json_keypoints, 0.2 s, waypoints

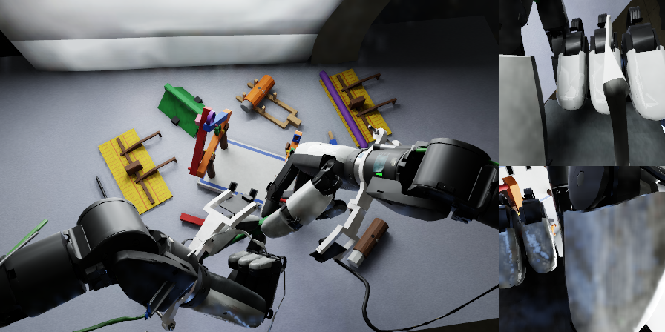R 323 5 191, -34 89 -31, -69 -1 72, 26, tips 23 99 80, 27 51 86, 23 74 8, 40 72 -2, 58 70 -13. L 312 24 181, 74 -15 -65, -65 -41 -64, 11, tips 35 -90 67, 35 -57 74, 15 -76 6, 30 -74 -6, 46 -72 -18. Camera 166 40 744, 40 -2 -92, -6 -100 0
{"right": {"points": [363.4, -101.4, 228.6, 338.9, 5.4, 174.5, 307.3, 5.0, 207.5], "thumb": [22.9, 99.0, 79.8], "index": [26.7, 50.9, 86.1], "middle": [23.1, 74.4, 8.0], "ring": [40.5, 72.0, -2.4], "little": [57.7, 69.6, -13.0]}, "left": {"points": [223.5, 42.0, 260.0, 302.3, 17.8, 171.4, 322.6, 30.8, 191.5], "thumb": [34.5, -90.1, 67.4], "index": [35.5, -57.1, 73.8], "middle": [15.0, -75.9, 5.8], "ring": [30.1, -74.2, -5.6], "little": [45.5, -72.4, -17.9]}}

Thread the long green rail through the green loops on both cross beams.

{"right": {"points": [361.3, -97.0, 225.9, 337.3, 9.1, 169.2, 302.7, 8.9, 206.1], "thumb": [23.0, 98.3, 79.7]}, "left": {"points": [223.7, 42.1, 260.1, 306.0, 20.2, 175.0, 319.0, 28.5, 187.8], "thumb": [34.6, -90.2, 67.3], "middle": [14.9, -75.9, 5.7]}}
